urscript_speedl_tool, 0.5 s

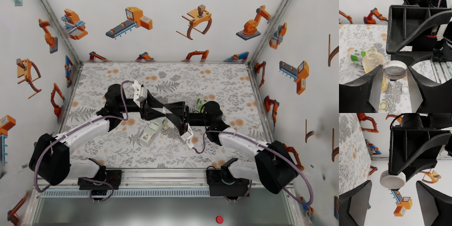R -4 693 395, -100 1 2, -1 -100 2, 72. L -24 685 400, 100 0 0, 0 -4 -100, 38. Camera 944, 1 87 49, 100 -1 0

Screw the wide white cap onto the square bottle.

speedl(in_tool([0.000, 0.002, 0.002, 0.00, 0.00, 0.00]), a=5) # right
rq_move(62) # right
speedl(in_tool([0.000, 0.000, 0.000, 0.00, 0.00, 0.00]), a=5) # left
rq_move(166) # left
